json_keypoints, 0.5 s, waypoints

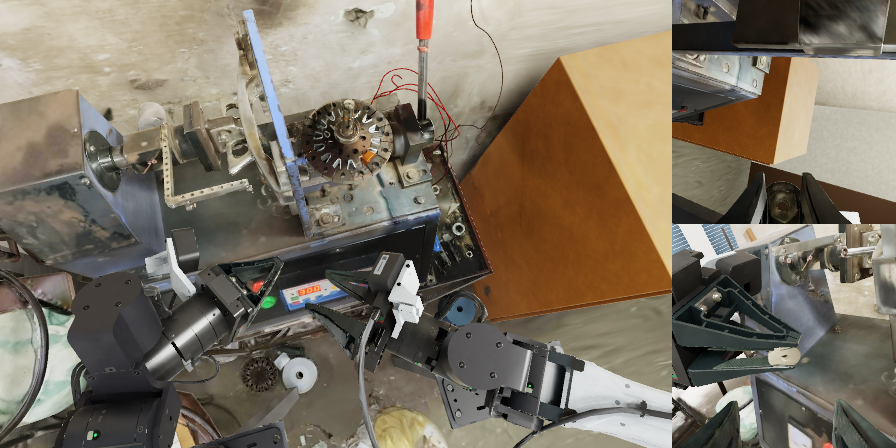R 185 13 516, 65 75 -12, 69 -65 -33, 46. L 233 73 508, 45 -79 -42, 19 -38 91, 19. Camera 122 17 1015, 28 -7 -96, -26 -97 0
{"right": {"points": [107.5, -77.6, 530.8, 162.2, 34.2, 526.8, 208.1, -8.7, 505.2]}, "left": {"points": [179.2, 166.9, 558.4, 236.8, 65.1, 525.1, 229.5, 79.9, 489.9]}}

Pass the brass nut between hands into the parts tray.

{"right": {"points": [116.6, -60.2, 549.6, 177.3, 48.3, 557.8, 222.2, 4.2, 534.9]}, "left": {"points": [177.2, 162.4, 584.5, 230.2, 56.0, 560.6, 220.9, 64.2, 528.3]}}
